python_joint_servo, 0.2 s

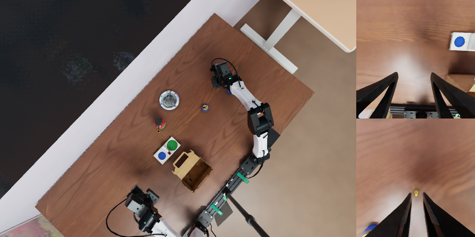R joints -23 127 94 -35 -1 0, 467 -454 53, 35 -15 -92, -40 -92 0, 23. L joints 5 89 78 -64 1 6, 328 284 183, 25 1 -97, -1 -100 -1, 62. Camera 358 -5 1345, 10 -9 -99, -75 -66 -1
right.servo_j([-0.396, 2.221, 1.648, -0.616, -0.014, 0.004])
right.gripper.move(0.023)
left.servo_j([0.093, 1.555, 1.363, -1.123, 0.021, 0.112])
left.gripper.move(0.062)

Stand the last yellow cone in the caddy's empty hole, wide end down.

right.servo_j([-0.390, 2.267, 1.629, -0.615, -0.008, 0.007])
right.gripper.move(0.020)
left.gripper.move(0.061)
